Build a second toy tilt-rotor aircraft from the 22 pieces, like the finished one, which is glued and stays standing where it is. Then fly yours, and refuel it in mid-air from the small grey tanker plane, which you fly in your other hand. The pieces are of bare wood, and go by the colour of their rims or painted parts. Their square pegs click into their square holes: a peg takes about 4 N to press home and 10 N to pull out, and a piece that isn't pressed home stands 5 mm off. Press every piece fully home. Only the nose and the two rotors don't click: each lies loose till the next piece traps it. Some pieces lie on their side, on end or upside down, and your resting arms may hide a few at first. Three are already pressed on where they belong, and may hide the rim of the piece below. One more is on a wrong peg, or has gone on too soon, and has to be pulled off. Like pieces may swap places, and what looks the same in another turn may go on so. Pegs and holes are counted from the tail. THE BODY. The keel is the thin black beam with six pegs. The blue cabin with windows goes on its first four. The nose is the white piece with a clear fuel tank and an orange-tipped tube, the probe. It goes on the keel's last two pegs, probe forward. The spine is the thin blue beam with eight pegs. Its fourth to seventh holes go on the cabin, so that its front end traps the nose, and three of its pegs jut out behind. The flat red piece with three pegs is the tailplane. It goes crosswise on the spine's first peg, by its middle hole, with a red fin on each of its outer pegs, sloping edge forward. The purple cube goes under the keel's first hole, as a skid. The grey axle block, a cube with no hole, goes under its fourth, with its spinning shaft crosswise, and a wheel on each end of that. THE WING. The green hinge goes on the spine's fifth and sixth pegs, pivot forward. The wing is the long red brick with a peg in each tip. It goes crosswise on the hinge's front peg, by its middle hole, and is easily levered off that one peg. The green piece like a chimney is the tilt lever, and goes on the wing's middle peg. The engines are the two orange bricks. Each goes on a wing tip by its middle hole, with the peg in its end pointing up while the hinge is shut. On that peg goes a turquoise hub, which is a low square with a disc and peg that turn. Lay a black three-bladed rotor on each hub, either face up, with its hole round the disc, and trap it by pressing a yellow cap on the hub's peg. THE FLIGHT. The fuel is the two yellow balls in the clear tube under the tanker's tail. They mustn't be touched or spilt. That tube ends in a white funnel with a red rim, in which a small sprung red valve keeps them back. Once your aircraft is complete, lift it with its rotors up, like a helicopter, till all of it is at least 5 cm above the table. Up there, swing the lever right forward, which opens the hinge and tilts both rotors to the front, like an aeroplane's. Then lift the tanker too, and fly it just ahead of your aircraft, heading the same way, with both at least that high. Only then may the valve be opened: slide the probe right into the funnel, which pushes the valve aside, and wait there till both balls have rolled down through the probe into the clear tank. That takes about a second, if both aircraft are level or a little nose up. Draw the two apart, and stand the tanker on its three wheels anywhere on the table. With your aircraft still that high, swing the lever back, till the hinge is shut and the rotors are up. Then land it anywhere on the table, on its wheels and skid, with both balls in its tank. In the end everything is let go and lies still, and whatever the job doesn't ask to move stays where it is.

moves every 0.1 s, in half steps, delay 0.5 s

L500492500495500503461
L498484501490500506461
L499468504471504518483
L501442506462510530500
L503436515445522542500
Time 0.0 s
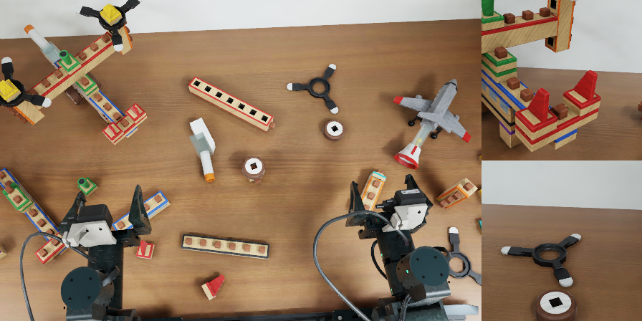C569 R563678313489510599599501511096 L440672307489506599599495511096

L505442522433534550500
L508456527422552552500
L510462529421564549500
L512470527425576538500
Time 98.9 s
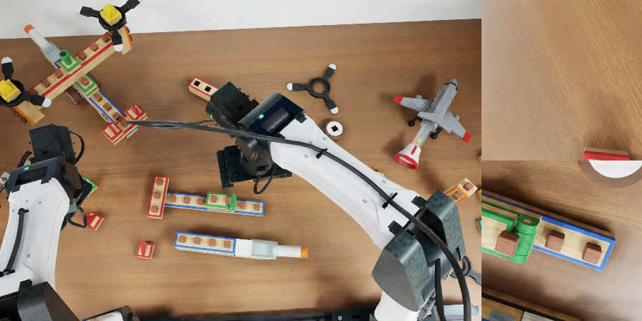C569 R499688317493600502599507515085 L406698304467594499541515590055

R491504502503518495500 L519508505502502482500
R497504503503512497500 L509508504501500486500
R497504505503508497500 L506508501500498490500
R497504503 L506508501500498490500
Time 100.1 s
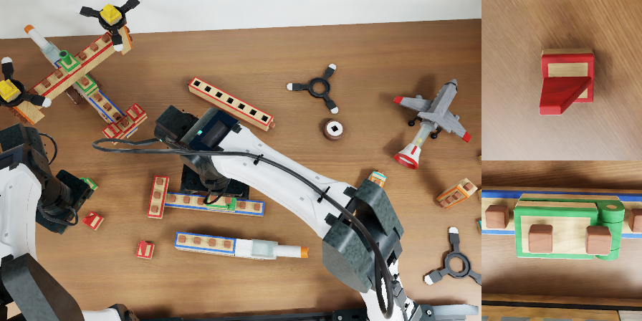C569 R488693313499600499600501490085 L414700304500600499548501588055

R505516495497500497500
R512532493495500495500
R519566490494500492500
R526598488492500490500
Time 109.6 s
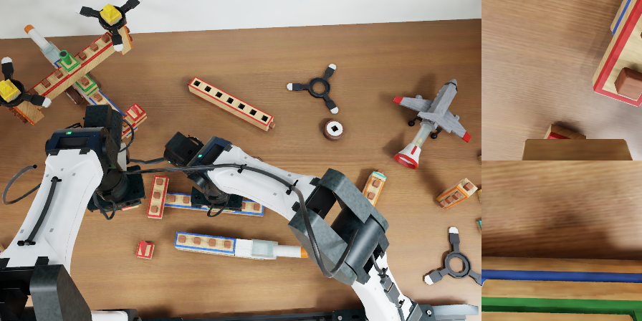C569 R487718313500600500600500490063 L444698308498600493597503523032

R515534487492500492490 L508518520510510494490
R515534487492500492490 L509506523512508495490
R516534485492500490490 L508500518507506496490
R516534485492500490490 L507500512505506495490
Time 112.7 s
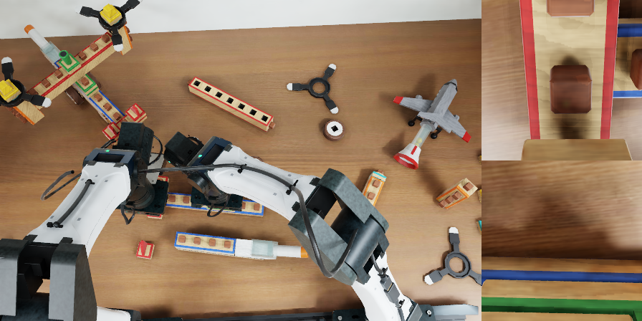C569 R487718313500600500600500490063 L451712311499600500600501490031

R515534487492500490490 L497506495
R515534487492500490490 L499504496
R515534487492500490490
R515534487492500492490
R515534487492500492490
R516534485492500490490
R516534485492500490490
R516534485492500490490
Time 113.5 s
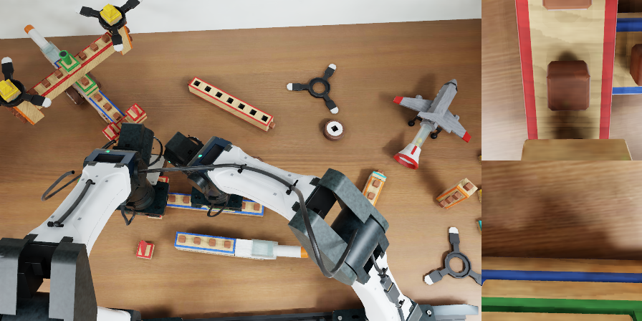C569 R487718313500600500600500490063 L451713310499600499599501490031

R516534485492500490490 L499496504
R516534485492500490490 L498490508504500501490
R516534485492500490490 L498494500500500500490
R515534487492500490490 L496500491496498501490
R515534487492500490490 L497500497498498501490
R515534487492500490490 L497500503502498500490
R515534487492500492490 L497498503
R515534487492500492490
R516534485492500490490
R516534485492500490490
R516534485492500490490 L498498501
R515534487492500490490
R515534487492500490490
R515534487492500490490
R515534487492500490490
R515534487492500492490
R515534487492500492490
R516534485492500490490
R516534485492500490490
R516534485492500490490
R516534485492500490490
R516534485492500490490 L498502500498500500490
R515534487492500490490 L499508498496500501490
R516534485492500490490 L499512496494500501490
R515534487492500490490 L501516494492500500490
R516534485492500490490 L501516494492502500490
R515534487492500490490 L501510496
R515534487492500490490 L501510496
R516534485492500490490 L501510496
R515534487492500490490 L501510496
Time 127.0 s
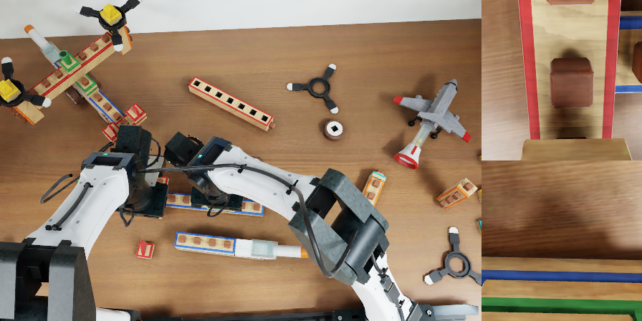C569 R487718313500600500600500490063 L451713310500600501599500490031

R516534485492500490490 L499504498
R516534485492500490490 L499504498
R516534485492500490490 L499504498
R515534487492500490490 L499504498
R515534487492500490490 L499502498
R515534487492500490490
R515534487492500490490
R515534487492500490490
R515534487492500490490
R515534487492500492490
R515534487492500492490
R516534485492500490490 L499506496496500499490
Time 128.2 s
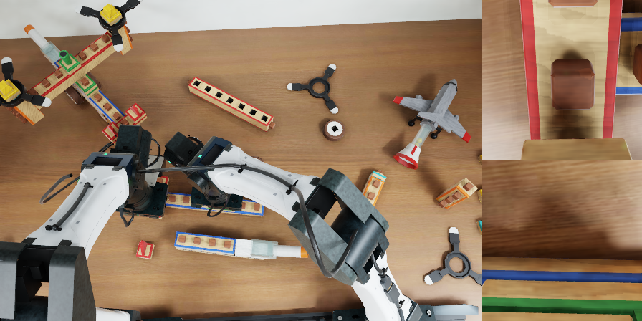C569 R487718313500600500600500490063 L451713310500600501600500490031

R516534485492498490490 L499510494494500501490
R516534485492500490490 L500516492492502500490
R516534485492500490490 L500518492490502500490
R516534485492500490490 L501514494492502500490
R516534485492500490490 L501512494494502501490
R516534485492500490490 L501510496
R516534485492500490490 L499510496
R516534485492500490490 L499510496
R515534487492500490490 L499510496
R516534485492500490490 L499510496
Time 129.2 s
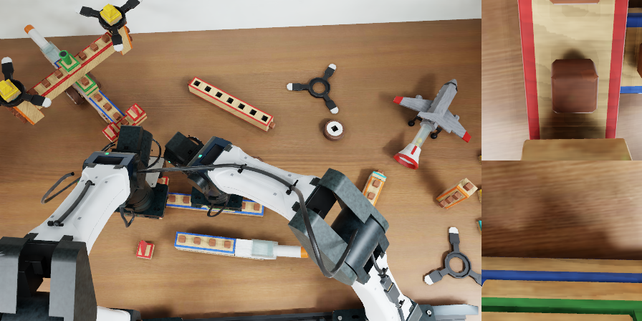C569 R487718313500600500600500490063 L451714309500600499600500490031

R515534487492500490490 L499510496
R516534485492500490490 L501510496
R516534485492500490490 L501510496
R516534485492500490490 L499510496
R515534487492500490490 L499510496
R516534485492500490490 L499510496
R515534487492500490490 L499510496
R516534485492500490490 L501510496
R515534487492500490490 L501496502500500500490
R516534485492500490490 L502480511506500499490
R515534487492500490490 L500486502502500500490
R515534487492500490490 L499492494500500500490
R515534487492500490490 L498492500502500500490
R515534487492500490490 L499492506506500499490
R515534487492500490490 L501492506
R515534487492500492490 L500492502
R515534487492500492490 L501490504
R516534485492500490490 L501490504
R516534485492500490490 L501490504
R516534485492500490490 L501490504
R516534485492500490490 L501490504
R515534487492500490490 L501492504
R515534487492500490490 L500496502
R515534487492500490490
R515534487492500490490
R515534487492500490490
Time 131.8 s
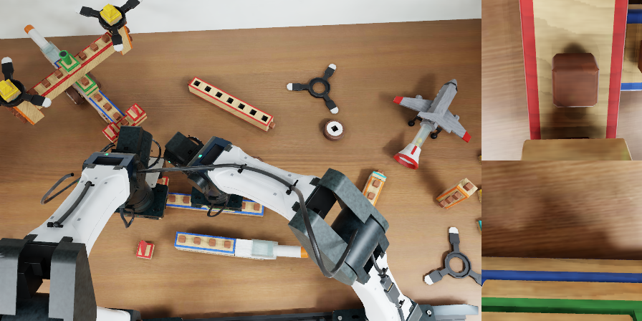C569 R487718313500600500599500490063 L451713309500600500600500490031

R515534487492500492490
R515534487492500492490
R516534485492500490490
R516534485492498490490 L500504498496500499490
R516534485492500490490 L501510496494500501490
R516534485492500490490 L499514496492500500490
R515534487492500490490 L499520494489500502490
R515534487492500490490 L499518494490500500490
R516534485492498490490 L499516494492500500490
R515534487492500490490 L501512496494500501490
R516534485492500490490 L499512496494500501490
R515534487492500490490 L499512496494500501490
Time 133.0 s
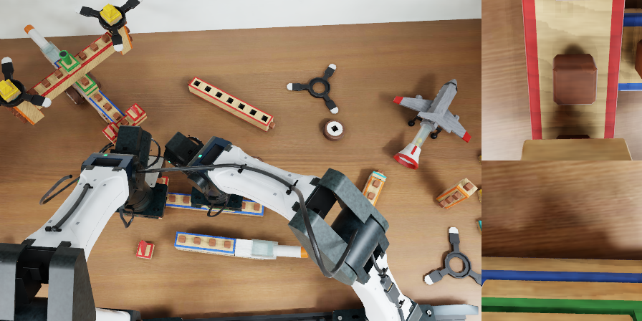C569 R487718313500600500599500490063 L451713309500600501600500490031

R516534485492500490490 L501512496494500501490
R515534487492500490490 L501508496
R515534487492500490490 L501506496
R515534487492500490490
R515534487492500490490
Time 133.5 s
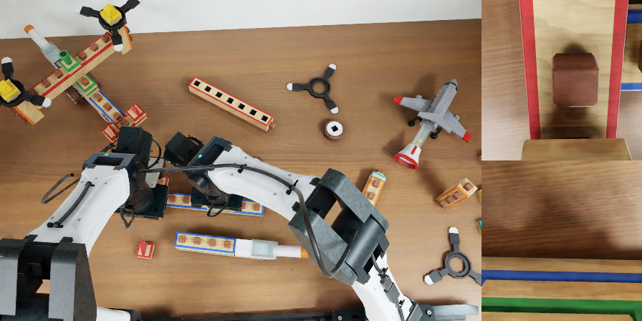C569 R487718313500600500599500490063 L451714309500600499600500490031

R515534487492500492490
R515534487492500492490
R516534485492500490490
R516534485492500490490
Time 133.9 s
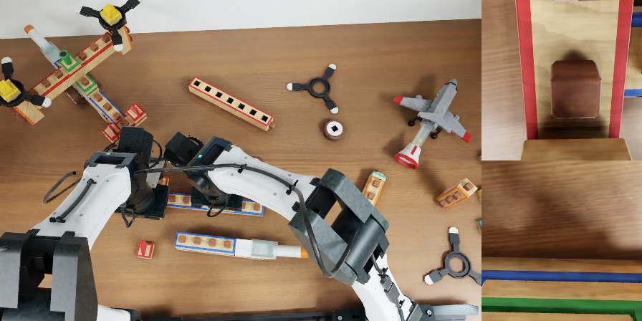C569 R487718313500600500600500490063 L451715309500600498600500490031

R516534485492500490490
R516534485492500490490 L499504494
R515534487492500490490 L499510485498500500490
R515534487492500490490 L498516483
R515534487492500490490 L499522479
R515534487492500490490 L499522479
R515534487492500490490 L501520480
R515534487492500490490 L500518473498502500490
R515534487492500490490 L498518465
R515534487492500490490 L500518482
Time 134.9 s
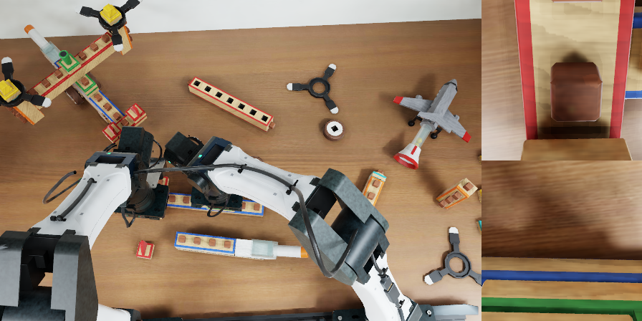C569 R487718313500600500600500490063 L451716309500600498600500490031

R515534487494500492490 L502518499489502502490
R515534487494500492490 L499516485487502501490
R515534487492500490490 L497516470489500502490
R515534487492500490490 L498512481498500500490
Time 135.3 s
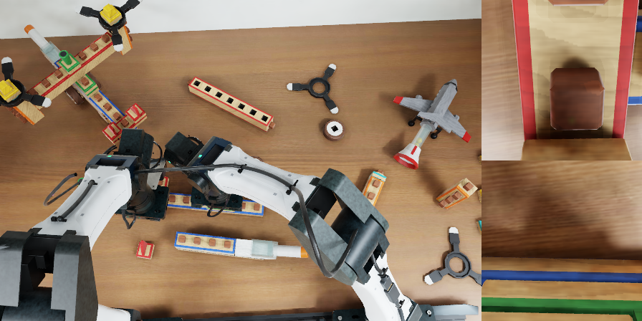C569 R487718313500600500600500490063 L451717309500600500600500490031

R515534487492500490490 L500508492502502500490
R515534487492500490490 L499504496504502499490
R515534487492500490490 L500500500
R515534487492500490490
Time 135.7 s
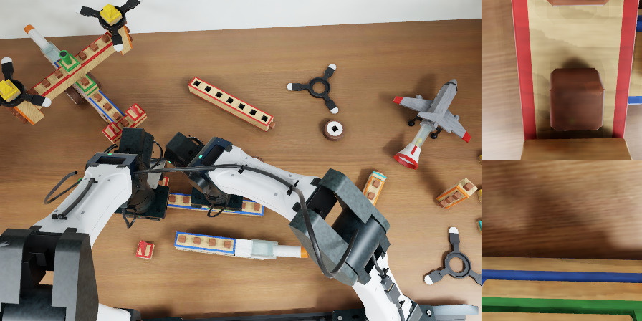C569 R487718313499600500600501490063 L451717309500600498600500490031

R515534487492500490490
R515534487492500490490
R515534487492500490490
R515534487492500490490
R515534489492500490490
R515534489492500490490
R513534489492500490490
R513534489492500490490
R513534489492500490490
R513534489492500490490
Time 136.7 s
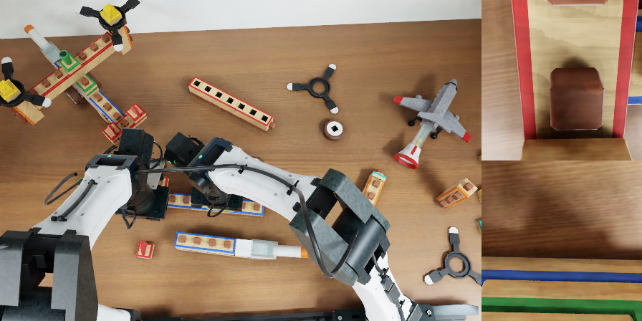C569 R487718313499600500600501490063 L451717309500600499600500490031

R513534489492500490490
R513534489492500490490
R513534489492500490490
R513534489492500490490
R513534489492500490490 L500498500502500500525
R513534489492500490490 L500498500502500500525
R513534489492500490490 L500498500500500500520
R513534489492500490490 L501494506
R513534489492500490490 L501494506
R513534489492500490490 L501494506
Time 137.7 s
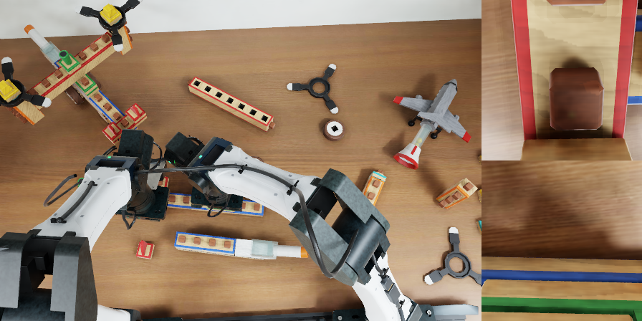C569 R487718313499600500600501490063 L451717309500600500599500490034

R513534489492500490490 L500482502504498499500
R513534489492500490490 L500470500
R513534489492500490490 L498448489508498500500
R513534489492500490490 L497432477510498500500
R513534489492500490490 L496436472508498500500
R513534489492500490490 L495452468502498500500
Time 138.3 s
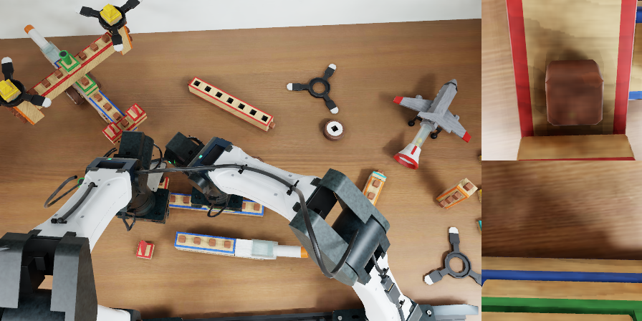C569 R487718313499600500600501490063 L451717308500600499599500489055

R513534489492500490490 L498478473494498501500
R513534489492500490490 L499490479492498500500
R513534489492500490490 L498496491
R513534489492500490490 L500496498
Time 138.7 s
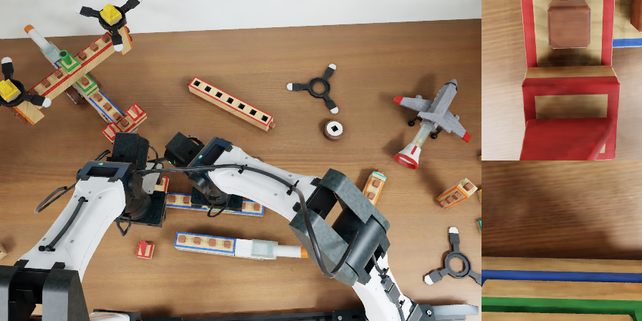C569 R487718313499600500600501490063 L450707304500600503599500489055

R513534489492500490490 L500496502
R513534489492500490490 L500496502
R513534489492500490490 L500496502
R513534489492500490490 L500496502
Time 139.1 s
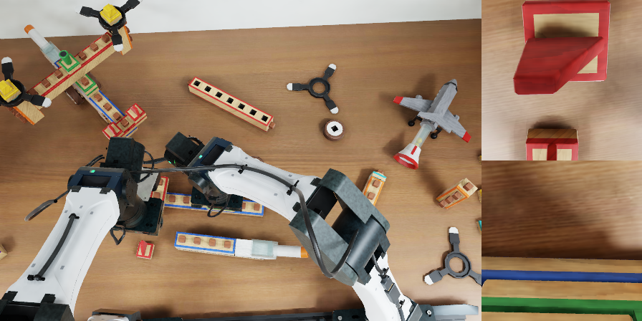C569 R487718313499600500600501490063 L450705299500600499599500489055

R513534489492500490490 L500496502
R513534489492500490490 L499496504
R513534489492500490490 L499496504
R513534489492500490490 L499496504
R513534489492500490490
R513534489492500490490
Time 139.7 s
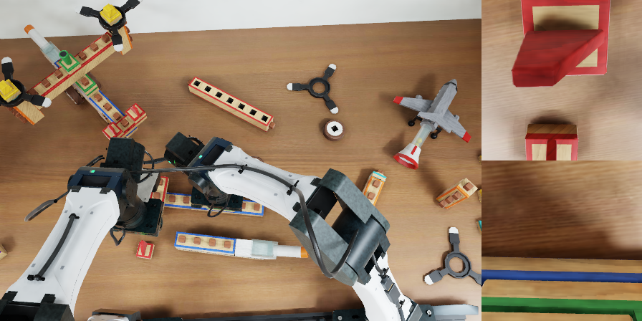C569 R487718313499600500600501490063 L450705299500600499599500489055

R513534489492500490490
R513534489492500490490
R513534489492500490490 L500490498504500499500
R513534489492500490490 L499478496506500499500
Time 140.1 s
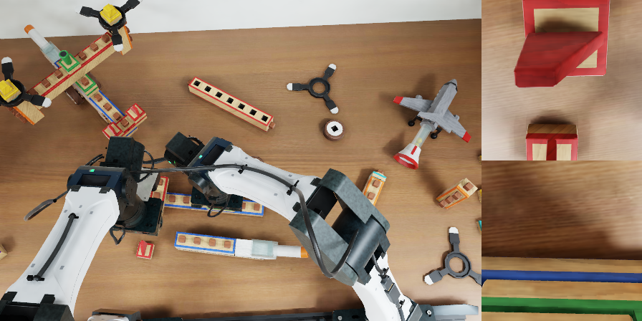C569 R487718313499600500600501490063 L450705300500600499599500489055

R513534489492500490490 L490482465515500497500
R513534489492500490490 L480494438521498497500
R513534489492500490490 L478520419526502496500
R513534489492500490490 L485540423526508496500
R513534489492500490490 L495542452523514497500
R513534489492500490490 L503536472519518498500
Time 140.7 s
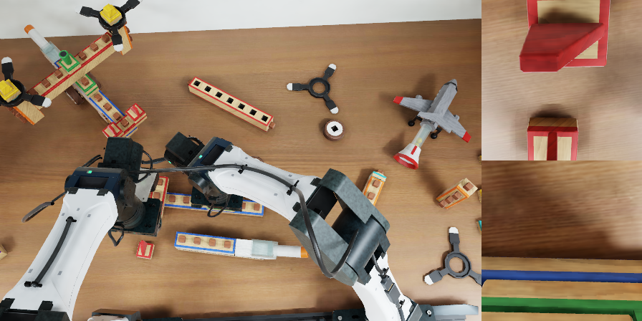C569 R487718313499600500599501490063 L449702299500600503600500491055

R513534489492500490490 L509526490509518498500
R513534489492500490490 L510522492503516497500
R513534489492500490490 L509518496501512496500
R513534489492500490490 L508518492499510498500
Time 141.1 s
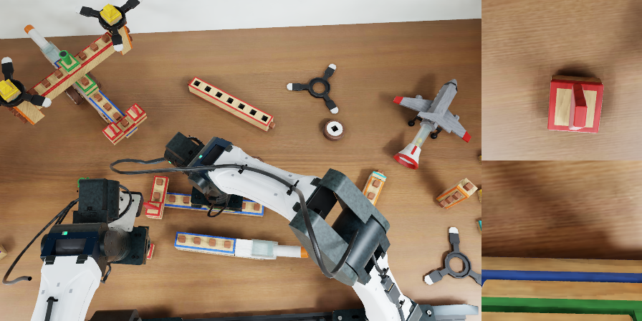C569 R487718313499600500599501490063 L445703287500598520600501494055

R513534489492500490490 L508518492499508498500
R513534489492500490490 L508518492497508497500
R513534489492500490490 L508518492497506497500
R513534489492500490490 L506514493499506498500
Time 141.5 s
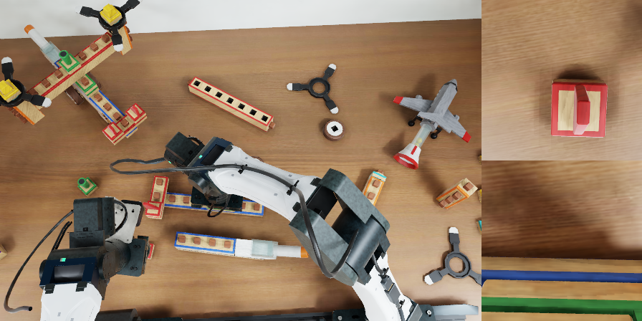C569 R487718313499600500599501490063 L445704287501597526599502489055

R513534489492500490490 L503508495
R513534489492500490490 L502504499
R513534489492500490490
R513534489492500490490
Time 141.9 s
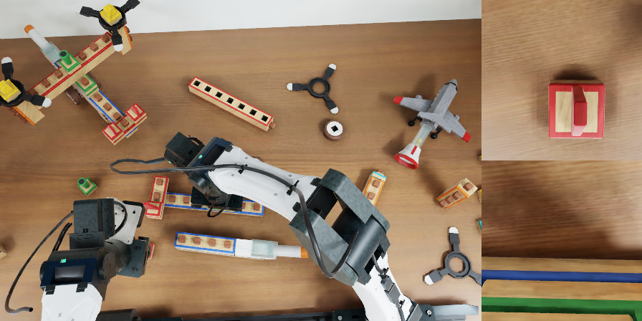C569 R487718313499600500599501490063 L445705287502597526599501487055

R513534489492500490490
R513534489492500490490
R513534489492500490490
R513534489492500490490 L502514492496500501500
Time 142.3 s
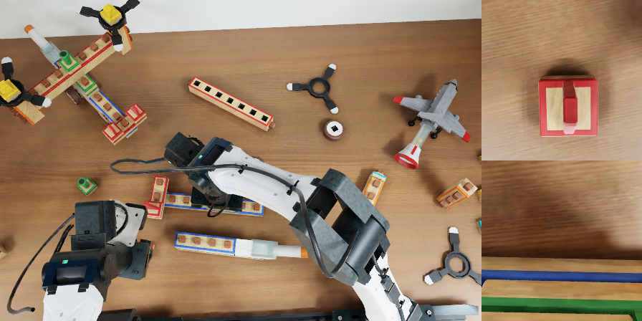C569 R487718313499600500599501490063 L446706286504597525599500485055

R513534489492500490490 L503530486490500500500
R513534489492500490490 L503554480486500499500
R513534489492500490490 L502570482485500501500
R513534489492500490490 L503568488490500500500
R513534489492500490490 L500554498
R513534489492500490490 L501538504500500502500
R513534489492500490490 L501532504
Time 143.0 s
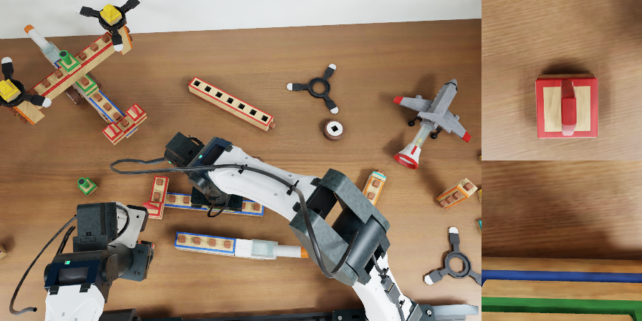C569 R487718313499600500599501490063 L446710286504597524599500485055

R513534489492500490490 L502526500500500502500
R513534489492500490490 L502522500
R513534489492500490490 L501512504500498500500
R513534489492500490490 L500504510504498501500
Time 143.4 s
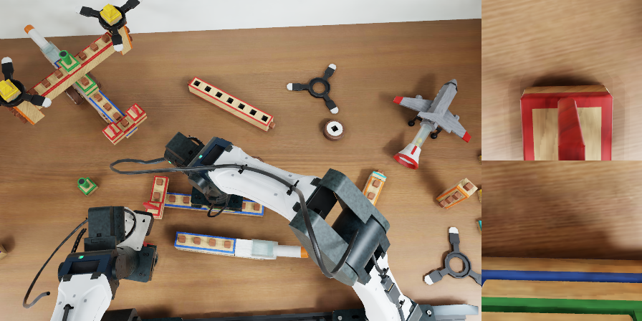C569 R487718313499600500599501490063 L446720286504598522599499485055

R513534489492500490490 L500502508
R513534489492500490490
R513534489492500490490 L500504498
R513534489492500490490 L501504496
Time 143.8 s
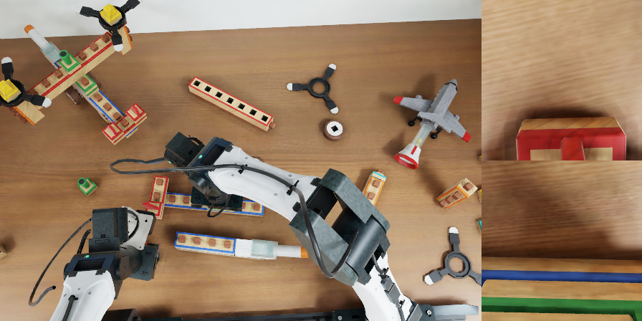C569 R487718313499600500599501490063 L446723287504597524599500484055

R513534489492500490490 L501504496
R513534489492500490490
R513534489492500490490
R513534489492500490490
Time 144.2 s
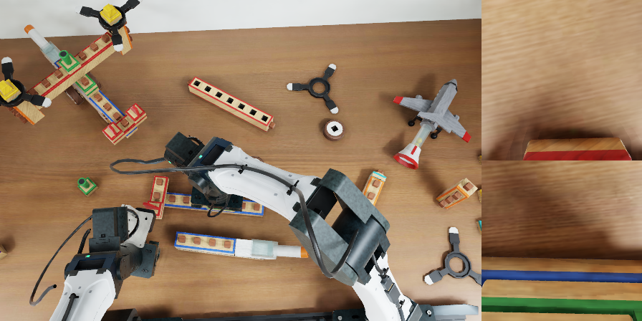C569 R487718313499600500599501490063 L446723289504596526599501484055

R513534489492500490490
R513534489492500490490
R513534489492500490490
R513534489492500490490
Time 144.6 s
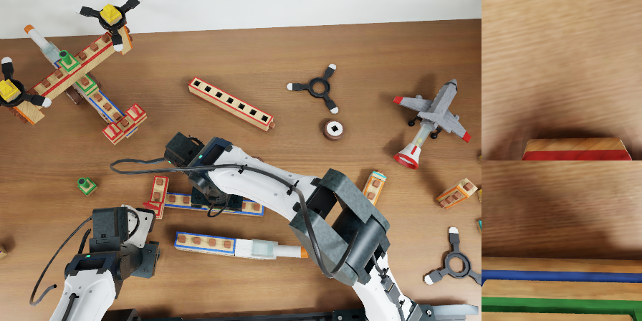C569 R487718313499600500599501490063 L446724288504596526599500485055

R513534489492500490490
R513534489492500490490 L499502498498500501460
R513534489492500490490 L499502498498500501460
R513534489492500490490 L495502497497500503466
R513534489492500490490 L492502498499500506469
R513534489492500490490 L492500498499500506469
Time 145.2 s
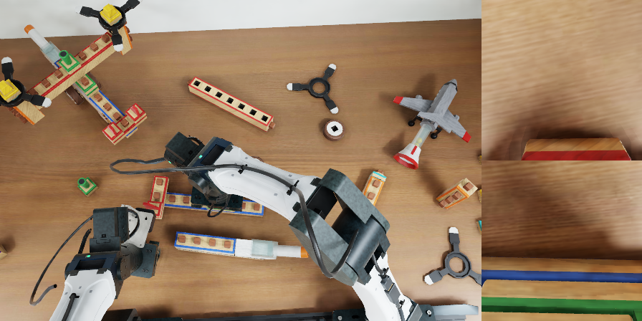C569 R487718313499600500599501490063 L446724288504597526599500486055

R513534489492500490490 L492502498499500506469
R513534489492500490490 L492502498
R513534489492500490490 L493502496
R513534489492500490490 L493502496
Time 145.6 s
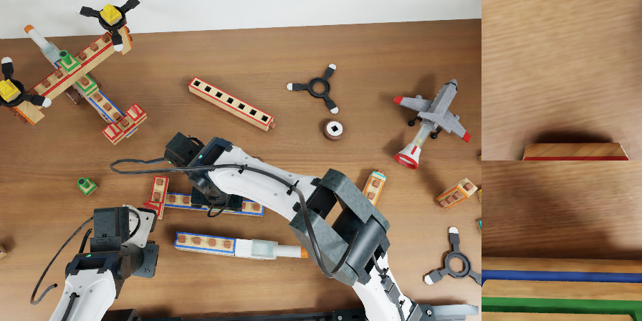C569 R487718313499600500599501490063 L447724288506596526599498485031

R513534489492500490490 L493502496
R513534489492500490490 L493502496
R513534489492500490490 L492502498
R513534489492500490490 L493502496
R513534489492498490490 L493502496
R513534489492500490490 L492502498
R513534489492500490490 L493502496
R513534489492498490490 L493502496
R513534489492500490490 L492502498
R513534489492500490490 L493502496
R513534489492500490490 L496484509503500503490
R513534489492500490490 L501466523510500500490
R513534489492500490490 L499422539516500502490
R513534489492498490490 L497378557524500502490
R513534489492500490490 L495342565524500502490
R513534489492500490490 L496332551518500500490
R513534489492500490490 L498328536512498501490
R513534489492500490490 L500326527512498501490
R513534489492500490490 L500350516504488499490
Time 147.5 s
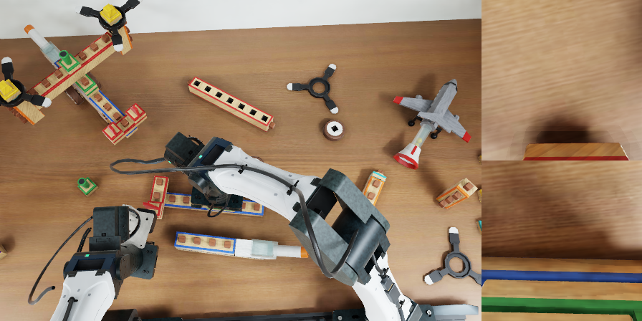C569 R487718313499600500599501490063 L447716290505596527599499484031

R513534489492500490490 L502378511497480497490
R513534489492500490490 L501418521485460494490
R513534489492500490490 L501438537482442496490
R513534489492500490490 L501458556484418498490
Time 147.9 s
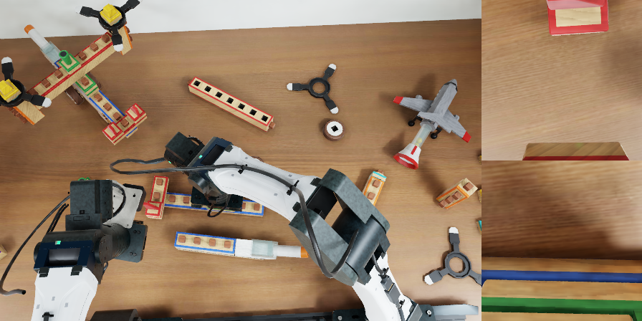C569 R487718313499600500599501490063 L447690294505596528599500485031

R513534489492500490490 L500466568487402501490
R513534489492500490490 L498474578493388504490
R513534489492498490490 L499480582496380507490
R513534489492498490490 L501488582502376511490
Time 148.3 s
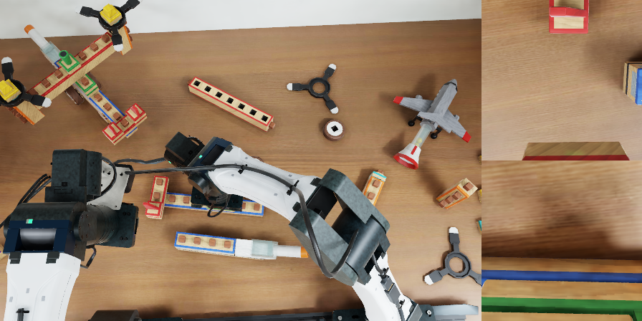C569 R487718313499600500599501490063 L448676296504598519600497499031

R513534489492500490490 L505492583507376516490
R513534489492500490490 L504506577510380519490
R513534489492500490490 L506518571513384522490
R513534489492500490490 L496552542511400523490
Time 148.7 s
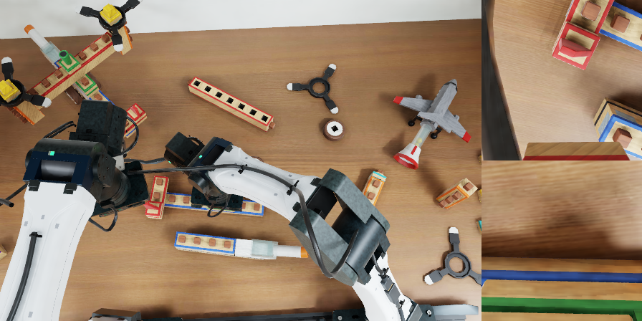C569 R487718313499600500599501490063 L449674307496599510592500539031

R511534486494498490490 L494540527512430517490
R508534483496496489490 L500526518510460509490
R510534482495494488490 L496508499503480505490
R508534481495494488490 L498500500503490503490
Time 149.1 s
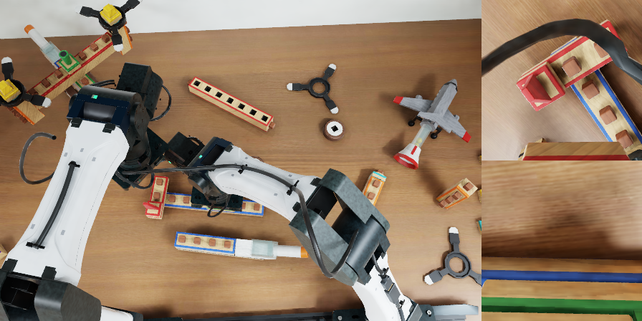C569 R488717313499600500599501490063 L450678319483599499550509586031

R508534481494494490490
R508534481494496490490 L496498499
R508534481494496490490
R508534483494496490490
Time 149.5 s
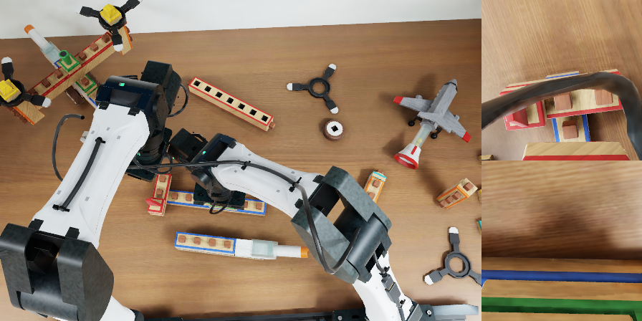C569 R489717314499600499599501488063 L450683322477597498525508597031

R508534483494496490490
R508534483492496490490
R508534483492496490490
R508532483494496492490
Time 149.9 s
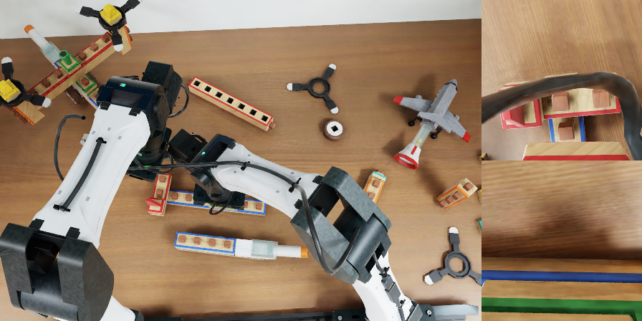C569 R489718314499600500599501488063 L450683322476597498521507597031

R506534485494496492490
R508534483492496490490
R504516491497498495490 L489500493498500500490
R500500500500500500490 L476504488498496501490
R500500500 L449512480498494501490
L428518475498494500490
R499502496500498500514 L419514479
R499502496500498500507 L426510485
